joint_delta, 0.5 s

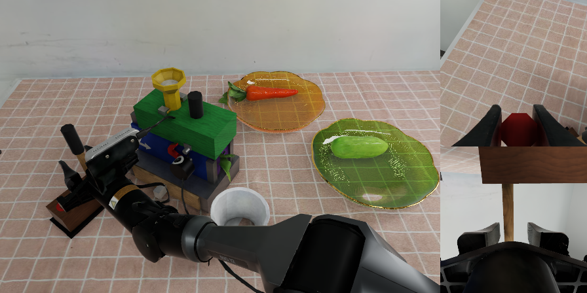R joints 59 148 -109 19 -38 -15, 395 283 117, 67 75 0, -75 67 1, 42. L joints 7 69 -72 12 49 -18, 341 370 309, 71 26 -66, 35 -94 0, 19. Camera 13 19 529, 70 1 -71, -1 -100 -3

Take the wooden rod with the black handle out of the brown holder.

R497505498503498498501 L500500500500500500481
